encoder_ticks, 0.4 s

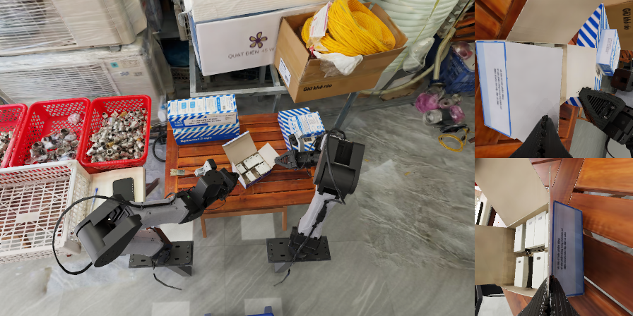R joints -20 110 58 -50 -61 -40, 312 -186 65, 22 85 -48, 34 -52 -78, 1. L joints -51 75 21 24 -9 -86, 243 -29 98, 65 -57 -49, 27 -44 86, 0. Camera -166 -27 983, 48 -1 -88, -3 -100 -1
1815,3297,2708,1484,1351,1590,1,1470,2901,2289,2324,1948,1073,0

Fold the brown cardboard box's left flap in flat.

1815,3297,2708,1484,1351,1590,0,1449,3081,2410,2329,1932,1058,0
